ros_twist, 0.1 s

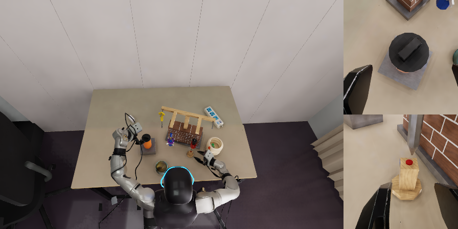R 319 -146 55, 51 80 -33, 84 -54 0, 43. L 358 213 209, 35 -54 -77, -84 -55 1, 81. Camera -128 33 1189, 56 0 -83, 4 -100 3

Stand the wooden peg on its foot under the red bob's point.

finished: true
